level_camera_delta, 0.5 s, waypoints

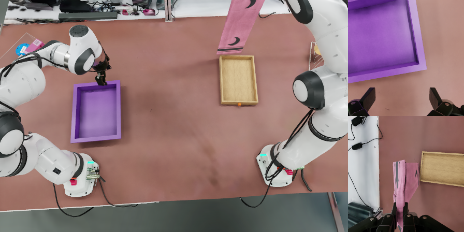R 334 681 794, 0 97 23, 8 23 -97, 12. L -359 1025 564, 0 100 0, 9 0 100, 85. Camera 1258, -1 95 32, 100 1 0

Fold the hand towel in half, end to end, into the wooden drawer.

R530514525502508501488 L500500500500500500499
